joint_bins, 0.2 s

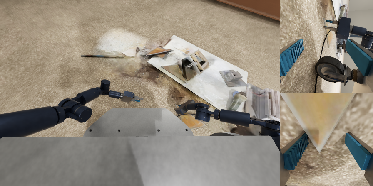R joints 121 -50 0 83 27 -37 39, 411 -379 16, 26 15 -95, -54 84 -1, 55. L joints -120 -107 108 -19 -80 60 35, 441 -13 141, -9 -94 -34, -9 -33 94, 62. Torso joints 16. Base. Camera 153 -2 879, 44 -1 -90, -1 -100 1

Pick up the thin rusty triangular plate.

129 127 126 128 128 127 125 149 128 128 128 128 128 128 128 170 128 128 128 128
